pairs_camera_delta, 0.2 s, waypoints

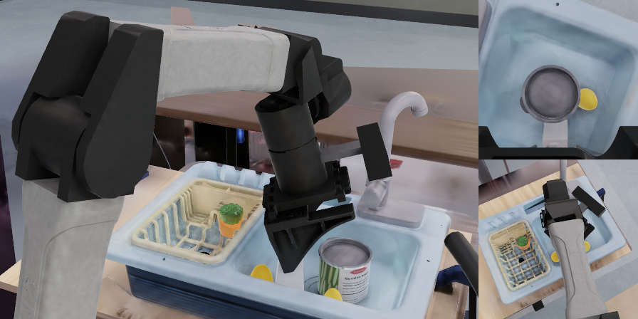R 58 114 754, 29 87 40, -8 44 -89, 48. Camera 520, 0 -90 -44

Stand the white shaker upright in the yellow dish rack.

position x=+1 y=+8 z=+7 rotation rx=-1.0 ry=-0.5 rz=+1.0
